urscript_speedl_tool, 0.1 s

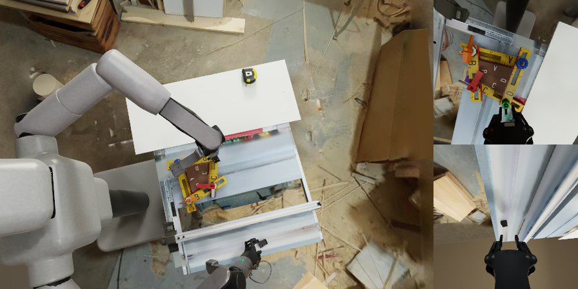R 146 1060 -179, 45 86 23, -24 -13 96, 33. L -21 1067 162, 1 100 0, -53 1 85, 27. Camera 1135, 0 98 19, 100 0 0

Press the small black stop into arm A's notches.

speedl(in_tool([0.015, -0.025, 0.081, 0.02, -0.56, -0.97]), a=5) # right
rq_move(135) # right
speedl(in_tool([0.006, -0.001, -0.005, 0.00, 0.00, 0.00]), a=5) # left
rq_move(154) # left
